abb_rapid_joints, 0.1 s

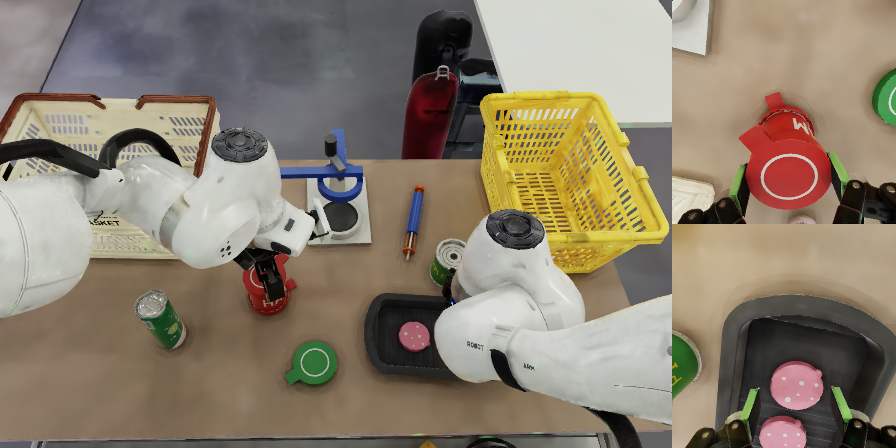R joints 3 -17 26 -161 12 146 101, 326 -237 30, 1 0 -100, -98 -18 0, 70. L joints -32 2 -5 -131 2 134 29, 415 103 77, 0 1 -100, -92 -40 0, 77. Camera -10 -4 864, 57 -2 -82, -2 -100 2
T_ROB_R: MoveAbsJ [3.4,-16.7,26.2,-161.2,11.8,146.0,101.3], vmax, fine, tool0;
T_ROB_R: g_MoveTo 70.3;
T_ROB_L: MoveAbsJ [-31.9,2.1,-4.8,-131.3,1.7,133.7,29.4], vmax, fine, tool0;
T_ROB_L: g_MoveTo 76.9;

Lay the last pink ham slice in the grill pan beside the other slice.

T_ROB_R: MoveAbsJ [4.6,-21.9,24.7,-160.2,13.3,139.7,100.0], vmax, fine, tool0;
T_ROB_R: g_MoveTo 69.6;
T_ROB_L: g_MoveTo 36.6;
